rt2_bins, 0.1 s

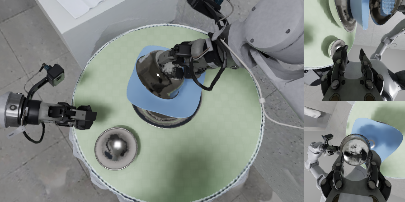R 508 14 248, 12 62 -78, 22 -78 -59, 68. L 372 191 156, 20 -92 -35, -4 -37 93, 32. Camera 242 11 715, 34 7 -94, 20 -98 0

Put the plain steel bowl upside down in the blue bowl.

0 128 128 124 116 119 129 195 125 132 121 140 128 123 188
